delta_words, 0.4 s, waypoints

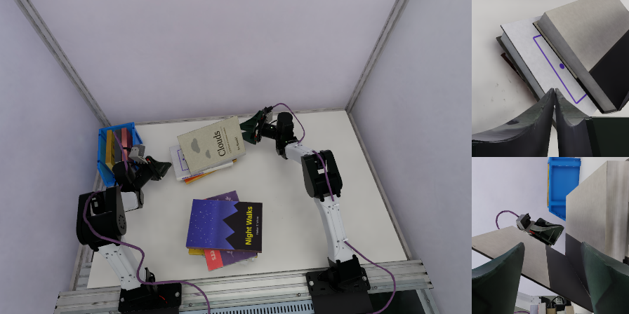R -3 847 678, -92 4 38, 6 100 5, 58. L -293 892 547, 47 20 86, 81 -49 -33, 0. Camera 976, -2 84 54, 100 2 0

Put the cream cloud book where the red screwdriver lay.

R right 2 down 1 near 1 tipnear 1 open 1 L up 1 tipaway 0
